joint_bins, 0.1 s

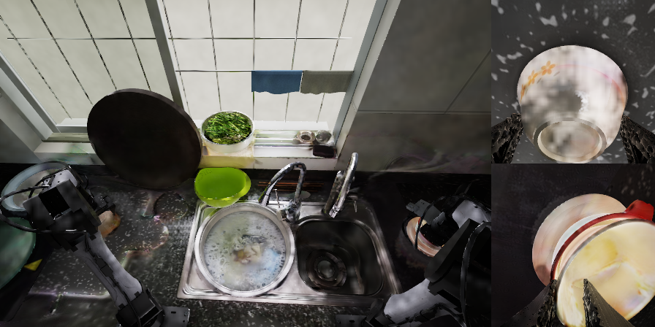R joints -41 92 62 -41 4 -75, 257 -547 95, 19 -26 -95, 51 -80 32, 25. L joints 44 126 97 -61 0 -5, 300 598 36, -1 -1 -100, 74 -67 0, 92. Camera -110 24 832, 67 4 -74, 4 -100 -2

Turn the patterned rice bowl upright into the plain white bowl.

128 127 129 125 127 128 73 128 127 129 126 129 128 137
